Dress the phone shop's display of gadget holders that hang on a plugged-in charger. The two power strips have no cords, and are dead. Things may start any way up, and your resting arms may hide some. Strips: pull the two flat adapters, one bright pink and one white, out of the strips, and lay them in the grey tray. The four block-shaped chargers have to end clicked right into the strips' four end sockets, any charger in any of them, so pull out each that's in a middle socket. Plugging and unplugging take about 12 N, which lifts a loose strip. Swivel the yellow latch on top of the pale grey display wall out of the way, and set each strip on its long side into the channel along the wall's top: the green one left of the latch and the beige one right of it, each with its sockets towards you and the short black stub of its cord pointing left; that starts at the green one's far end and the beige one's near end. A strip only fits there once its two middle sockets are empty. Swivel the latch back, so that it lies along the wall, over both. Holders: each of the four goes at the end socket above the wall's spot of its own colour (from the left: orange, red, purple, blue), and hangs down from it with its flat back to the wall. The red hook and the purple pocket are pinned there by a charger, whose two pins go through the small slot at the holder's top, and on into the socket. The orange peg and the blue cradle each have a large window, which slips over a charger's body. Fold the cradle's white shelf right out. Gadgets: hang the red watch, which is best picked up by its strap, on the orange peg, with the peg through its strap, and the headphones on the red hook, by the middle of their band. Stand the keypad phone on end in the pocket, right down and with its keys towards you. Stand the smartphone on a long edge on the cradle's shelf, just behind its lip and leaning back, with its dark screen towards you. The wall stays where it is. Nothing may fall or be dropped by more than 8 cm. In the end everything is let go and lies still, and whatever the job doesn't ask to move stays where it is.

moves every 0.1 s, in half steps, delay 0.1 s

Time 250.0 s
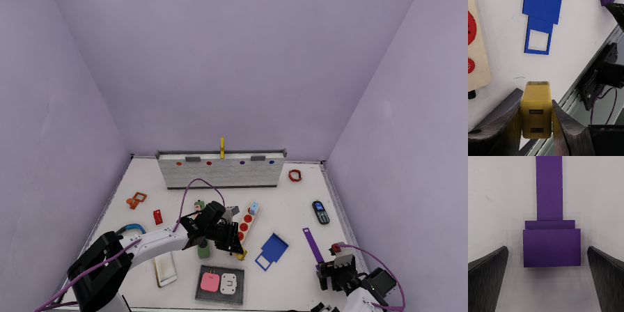C546 R594709306487567573598495521079 L510695317577564506561430464027

R508514507497498502500
R510514506497498502500
R510514506
R511514507497498499500
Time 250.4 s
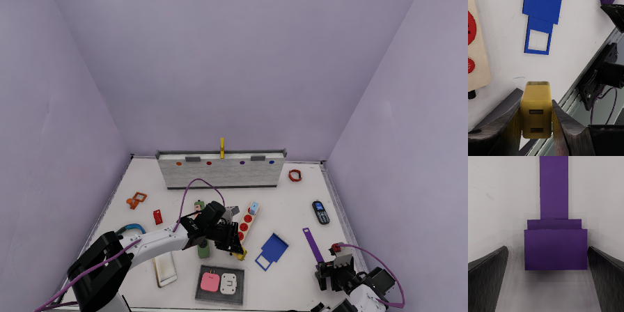C546 R593713306484568571598501521079 L510695317577564506561430464027

R512508509
R511506507
R511500507
R510498506
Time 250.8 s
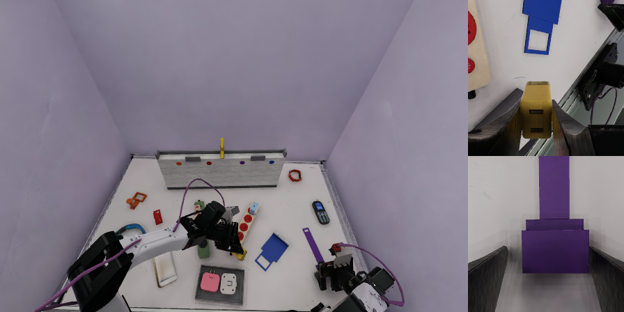C546 R593714306482569570598503522079 L510695317577564506561430464027

R508500507
R507500505
R507500505
R505500501
